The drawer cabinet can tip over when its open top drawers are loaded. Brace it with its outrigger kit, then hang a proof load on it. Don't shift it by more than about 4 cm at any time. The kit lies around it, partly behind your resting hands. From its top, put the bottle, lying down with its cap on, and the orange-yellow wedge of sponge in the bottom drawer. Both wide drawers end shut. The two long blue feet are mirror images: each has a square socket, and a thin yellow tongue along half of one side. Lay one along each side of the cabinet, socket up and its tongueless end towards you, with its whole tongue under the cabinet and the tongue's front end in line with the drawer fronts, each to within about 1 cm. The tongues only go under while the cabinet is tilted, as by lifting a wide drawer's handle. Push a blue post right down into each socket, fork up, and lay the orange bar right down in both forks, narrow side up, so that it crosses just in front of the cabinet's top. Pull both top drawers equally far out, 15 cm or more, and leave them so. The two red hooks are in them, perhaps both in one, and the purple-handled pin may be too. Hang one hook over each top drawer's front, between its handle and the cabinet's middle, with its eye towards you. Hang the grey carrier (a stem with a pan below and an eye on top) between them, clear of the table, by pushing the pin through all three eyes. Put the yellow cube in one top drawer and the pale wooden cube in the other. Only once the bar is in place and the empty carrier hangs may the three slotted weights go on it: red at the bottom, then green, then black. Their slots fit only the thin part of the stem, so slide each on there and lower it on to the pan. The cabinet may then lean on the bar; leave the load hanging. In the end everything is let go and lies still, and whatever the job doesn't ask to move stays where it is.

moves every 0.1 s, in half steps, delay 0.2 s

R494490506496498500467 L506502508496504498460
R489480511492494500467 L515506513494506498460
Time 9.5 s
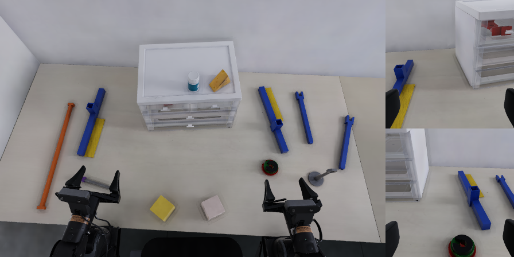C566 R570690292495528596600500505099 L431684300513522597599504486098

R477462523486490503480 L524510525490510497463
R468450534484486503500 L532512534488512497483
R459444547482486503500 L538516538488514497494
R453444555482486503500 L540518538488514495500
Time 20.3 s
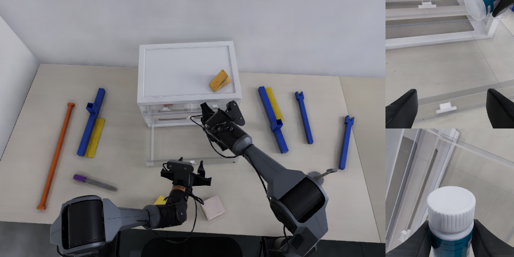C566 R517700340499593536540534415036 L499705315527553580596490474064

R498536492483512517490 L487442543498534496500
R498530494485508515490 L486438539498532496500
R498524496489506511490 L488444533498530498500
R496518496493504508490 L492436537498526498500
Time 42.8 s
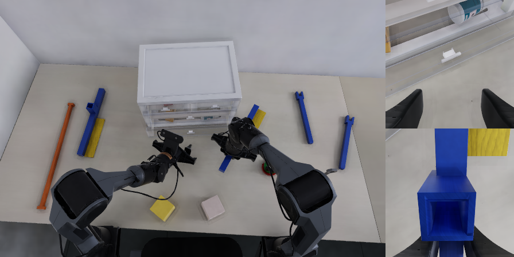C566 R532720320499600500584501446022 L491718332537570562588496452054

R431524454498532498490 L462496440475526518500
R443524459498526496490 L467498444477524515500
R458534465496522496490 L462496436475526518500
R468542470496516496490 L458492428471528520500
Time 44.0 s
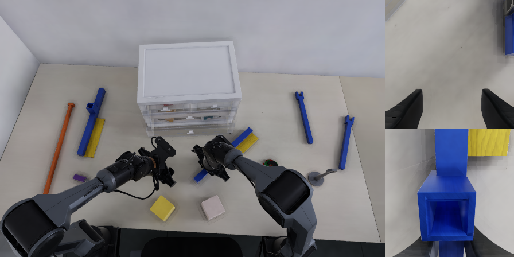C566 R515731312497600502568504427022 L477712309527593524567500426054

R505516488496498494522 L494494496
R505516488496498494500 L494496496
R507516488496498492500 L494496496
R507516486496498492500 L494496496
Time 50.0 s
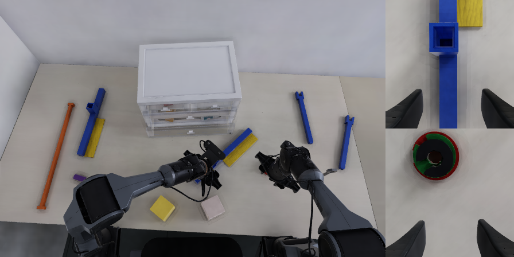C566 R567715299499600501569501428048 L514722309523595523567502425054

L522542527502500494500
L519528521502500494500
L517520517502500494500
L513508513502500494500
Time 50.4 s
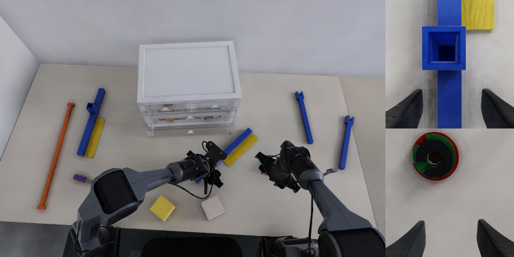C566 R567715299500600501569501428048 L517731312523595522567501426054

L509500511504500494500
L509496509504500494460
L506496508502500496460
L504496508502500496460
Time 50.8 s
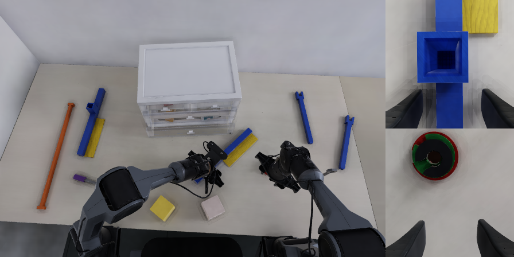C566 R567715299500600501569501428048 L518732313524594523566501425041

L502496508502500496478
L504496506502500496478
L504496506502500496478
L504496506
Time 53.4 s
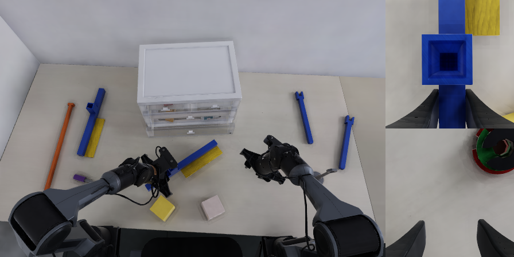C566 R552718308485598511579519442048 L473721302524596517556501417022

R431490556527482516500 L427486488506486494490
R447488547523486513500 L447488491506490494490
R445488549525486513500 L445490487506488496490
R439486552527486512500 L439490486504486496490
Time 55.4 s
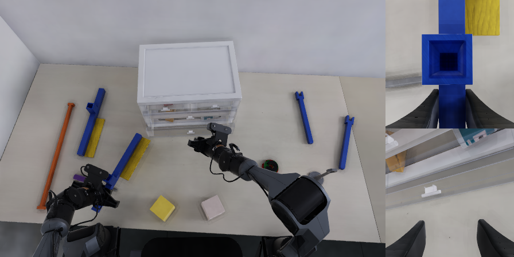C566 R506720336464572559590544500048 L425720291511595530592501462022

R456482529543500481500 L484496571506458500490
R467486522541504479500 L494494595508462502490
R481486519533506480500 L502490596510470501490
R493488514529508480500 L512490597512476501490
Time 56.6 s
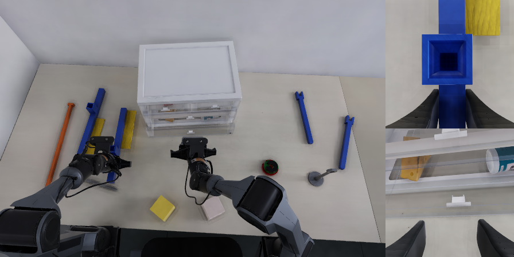C566 R498723338486555582599511510048 L430724321500596529600501495022

R506488504509506491500 L539498576510492497490
R506486504509506491500 L543500576510492497490
R504486504509506491500 L538498568510494497490
R504486504508506494500 L531502554510494497490
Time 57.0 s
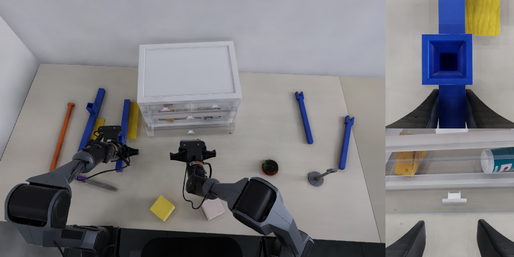C566 R499724337490553584600505508048 L434726331498595530600502500022

R502484506506504496500 L525506545508496498490
R502484506506504498500 L522506537508496498490
R502484506506504498500 L520502535510498497490
R502484506506504500500 L520498533510500495490
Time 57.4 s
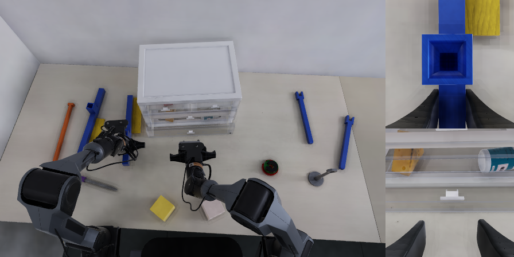C566 R499724336493553585600502508048 L437729335497595530600503503022

R502484506506504500500 L518494533510500495490
R502486506506504498500 L516496527510500495490
R502486506508504498500 L515500523510500495490
R502486506508504496500 L513502519510502497490
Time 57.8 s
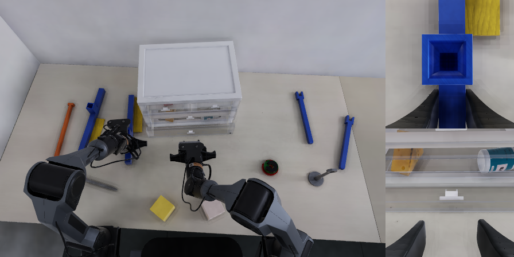C566 R500724336493553585600501507048 L439731337497595530600502504022

R502484506506504498500 L511498517508502498490
R500484506506504498500 L509496513506502498490
R500484506506504500500 L509494511506502498490
R500484506506504500500 L509492511506502498490
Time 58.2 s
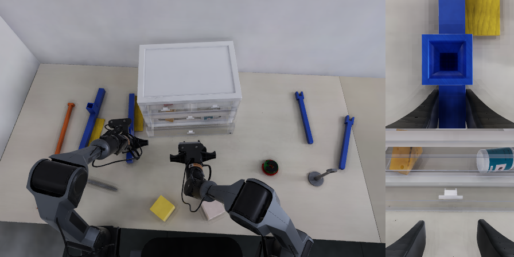C566 R500724336494552585600499507048 L439732339497595532600502504022

R500484508506502500500 L509492509
R502484508 L509492509
R502486508 L509492509
R502486508 L509492509
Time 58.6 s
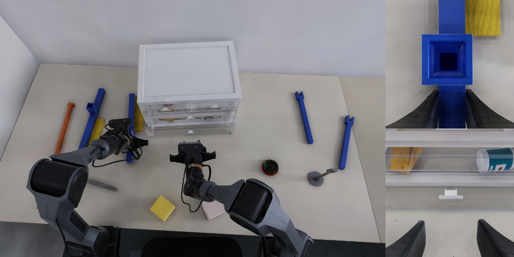C566 R500724336494552585600499507048 L439732339497595532600502504022

R500484508 L509492509
R500484508 L509492509
R502486508 L506494508
R502486508 L504494506
R502486508 L502494506
R500484506 L502494506
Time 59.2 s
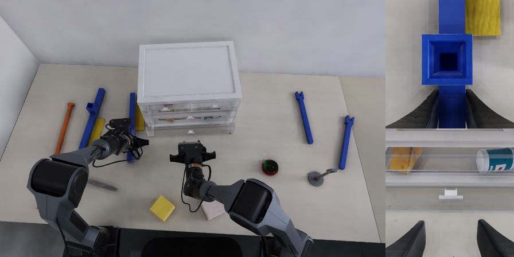C566 R500724336494552585600499507048 L440732339497594533600501504022

R500484506 L502494504
R500486506 L502494504
R500488506 L502494506
R500488506 L502496504
R500488506 L502494504
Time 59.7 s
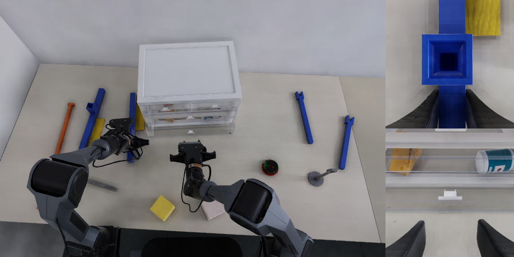C566 R500724336495552586600499507048 L440732339497594533600501504022

R500488506 L502494506
R500488506 L502496504
R500488506 L502496504
R498492504 L502494504
R498494502 L502494504
R498494502 L502496504
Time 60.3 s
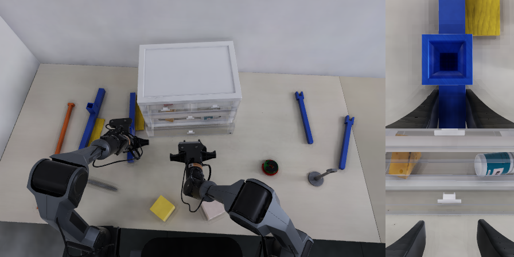C566 R500723337495550586600499506048 L440732339497594533600501504022

R500496500 L502496504
L502494504
R499506520 L502494504
R496516540 L502494504
R495526554 L502494504
R496530560 L502496504
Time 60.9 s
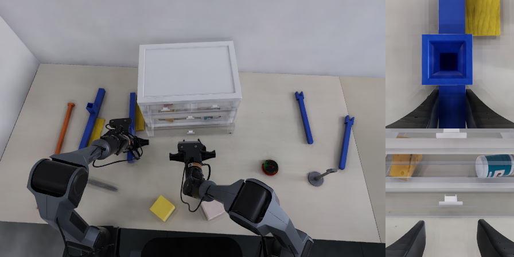C566 R499723339495549587600499506048 L440732339497594533600501504022

R497526546 L502496504
R496520530 L500496504
R497512516 L500496504
R496508508 L500496504
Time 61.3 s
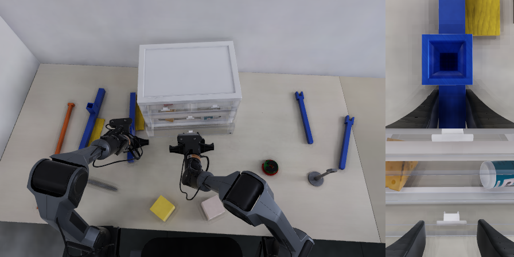C566 R499727347496549587600499505048 L440732339498594534600501504022

R498504504 L500496504
R498504502 L500496504
R500504502498500500460 L500496504
R500504502498500500460 L500496504
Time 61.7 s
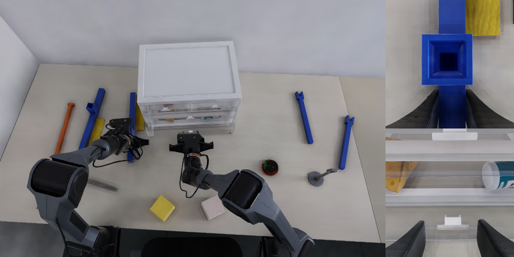C566 R499728348495549587600499506048 L440732339498594534600501504022

R500504502498500500467 L500496502
R498504500498498500472 L500496502
R498504500498498500472 L500496502
R498504500498498500472 L500496502
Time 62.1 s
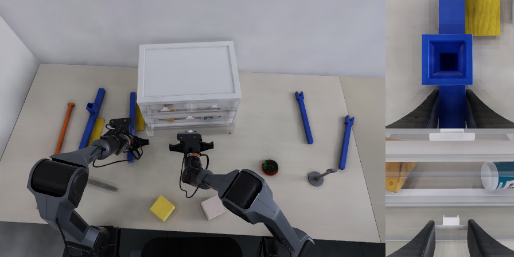C566 R499727348496549587600499505029 L440732339498594534600501504022

L500496502
R498504500 L500496502
R498504500
hold
R498484504
R498464506
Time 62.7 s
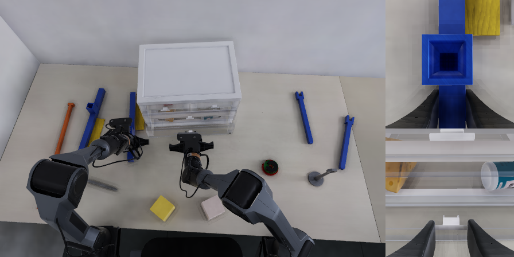C566 R499727348496549587600499505029 L440731340498594534600501504022

R499442510
R499420514
R497408516
R495396522510502501490
R495402522514502501490
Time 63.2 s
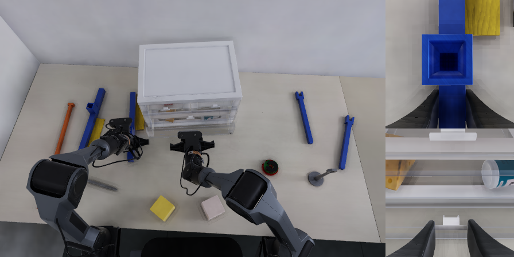C566 R500726347495556583600499506029 L440731340498594534600501504022

R495406524516502503490
R495412524518502503490
R495414524520502503490
R496416526520502503490
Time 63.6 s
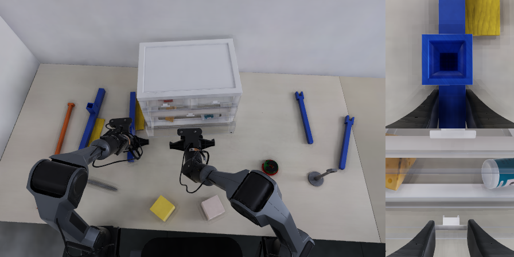C566 R500724347496558581600499506029 L440731340498594534600501504022

R496416526520502503490
R495416524520502503490
R496416526520502503490
R496418526520502503490
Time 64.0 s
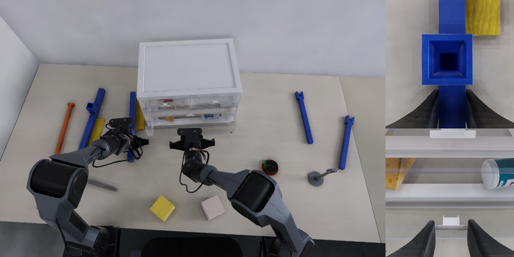C566 R500723347496559581600499506029 L440731340498594534600501504022

R496418526520502503490
R496412526520502503490
R496406526520502503490
R496406526520502503490
R496408526522502503490
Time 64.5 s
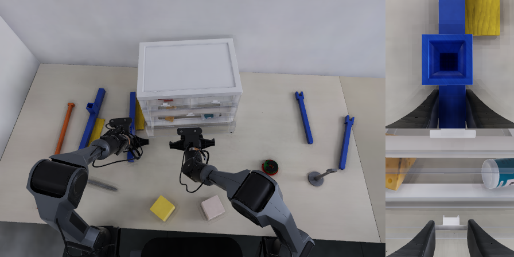C566 R500723347496559581600499506029 L440731340498594534600501504022

R496410526522502503490
R496412526522502503490
R496412526522502503490
R496412526522502503490
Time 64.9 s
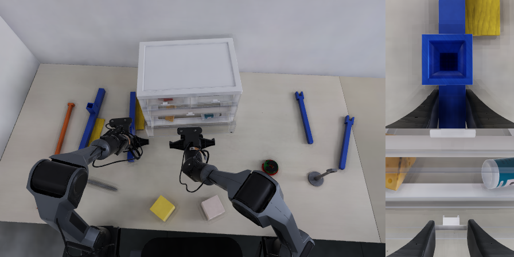C566 R500723347496559580600499506029 L440731340498594534600501504022

R496412526522502503490
R496412526522502503490
R495420524520502503490
R497440518516502501490
R499470510510500499490
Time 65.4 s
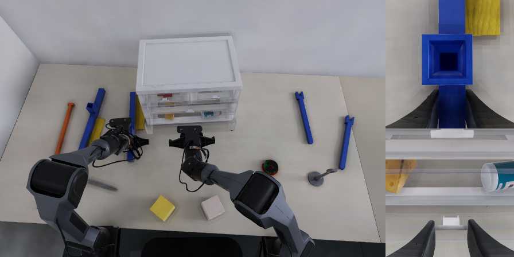C566 R499716349495555584600499506029 L440731340498594534600501504022

R500484506
R500484506
R500484506
R500484506
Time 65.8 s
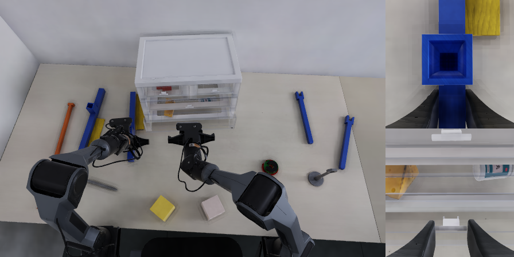C566 R499714349495554584600499506029 L440731340498594534600501504022

R500484506
R500486506
R500486506
R500488506
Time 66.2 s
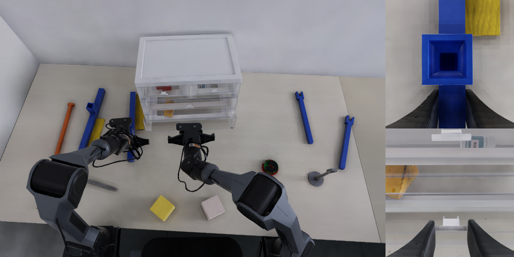C566 R499714349495553585600499506029 L440731340498594534600501504022

R500490506
R502490506
R502490506
R502490506 L516500499
R502490506 L534502498
R502492506 L548502495
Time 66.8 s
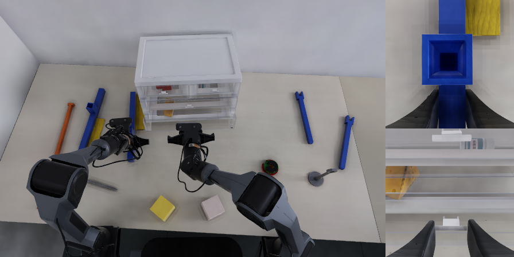C566 R499713349495552585600499506029 L440731340498594534600501504022

R502492506 L552504493
R502492504 L550508491
R502492504 L552510491496508504490
R502494504 L546510493498512504490
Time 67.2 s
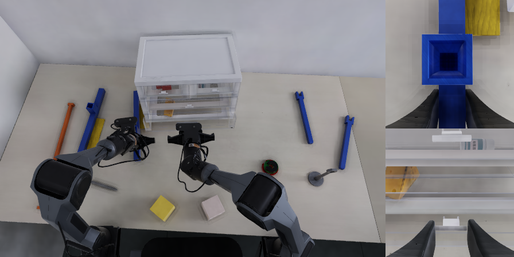C566 R499713349495552585600499506029 L447730340498594535600499509022

R502494504 L540508496500516504490
R500496504 L528504498500516504490
R500496504 L512506499500508504490
R502498504 L506506498500506504490
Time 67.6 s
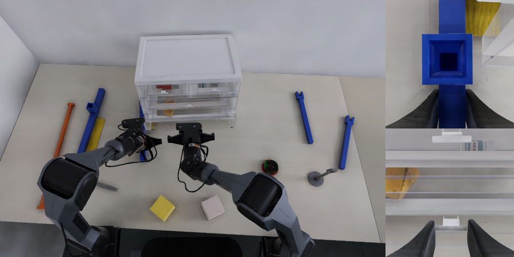C566 R499713350495552585600499506029 L453730339498594535600499506022

R502498504 L506506498
R502516502 L506506498
R502534500 L504506498
R502550496 L504506498
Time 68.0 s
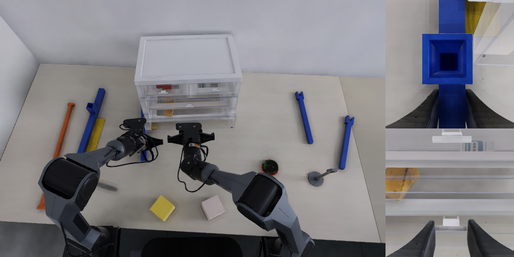C566 R498712350495551586600500506029 L453730339498594535600500505022

R502566492 L504506498
R501582486494500500490 L504508498
R503596480490500499490 L504506498
R505602476488500499490 L504506498
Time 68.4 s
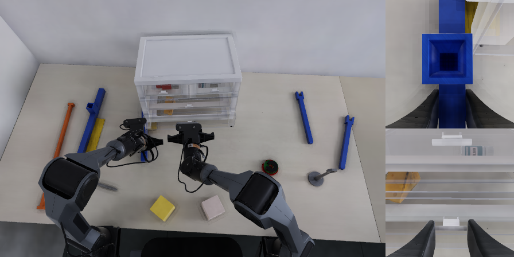C566 R498714352495546589600500506029 L453730339498594535600500505022

R504606474484500499490 L504504498
R506604470482500499490 L504504498
R506606468480500499490 L504504500
R508606463478500499490 L504504500
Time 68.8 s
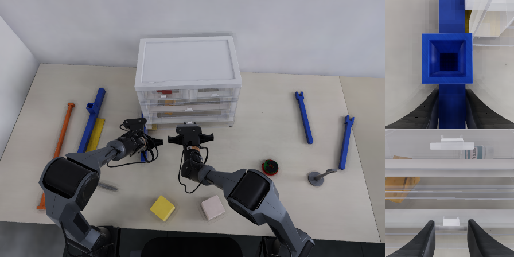C566 R498718353495542591600499506029 L453731339498594535600501505022

R508606463476500497490 L506504500
R508608461474500498490 L506504500
R508606459474502498490 L506502500
R508602461474502500490 L506502500
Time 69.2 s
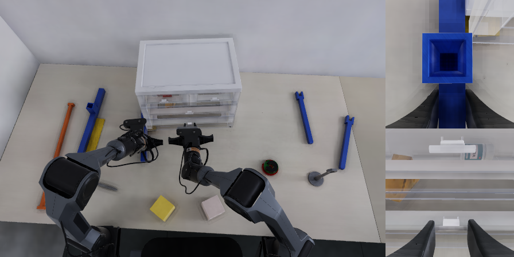C566 R498721353495541591600499506029 L453731339497594534600501505022

R508598461476500499490 L506502500
R508590463478500499490 L506502500
R508584465478500499490 L506502500
R508582463476500497490 L506502500
